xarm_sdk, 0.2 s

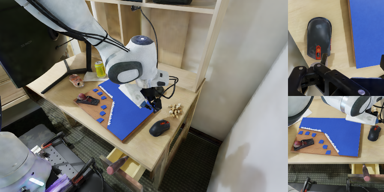R 494 -212 123, 16 0 -99, 29 96 5, 88. Camera 82 -477 616, 61 44 -65, 58 -82 -1
arm.set_servo_cartesian([494.0, -212.0, 122.6, 177.2, 8.6, 162.8])
arm.set_gripper_position(849)

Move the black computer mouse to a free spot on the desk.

arm.set_servo_cartesian([489.4, -283.4, 94.9, 180.2, 11.7, 162.3])
